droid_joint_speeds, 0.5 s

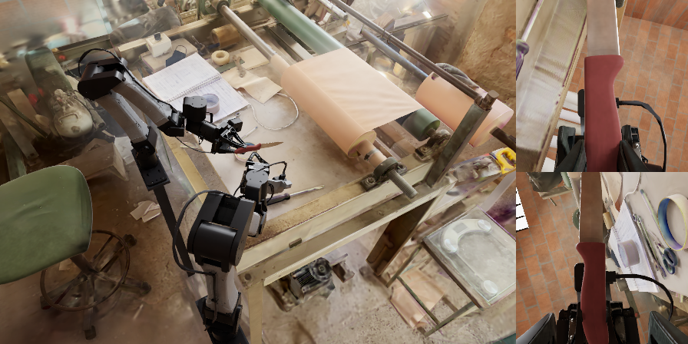R joints 45 97 33 56 -19 101, 274 32 152, 43 89 -14, -28 -2 -96, 55. L joints -26 72 15 47 30 -98, 269 99 158, 55 -82 -15, 27 0 96, 21. Camera -39 -581 937, 30 56 -77, 88 -48 -1

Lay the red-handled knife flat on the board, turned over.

[0.00, 0.08, 0.07, 0.02, 0.00, 0.00, 0.43, 0.00, 0.00, 0.00, 0.00, 0.00, 0.00, 1.00]
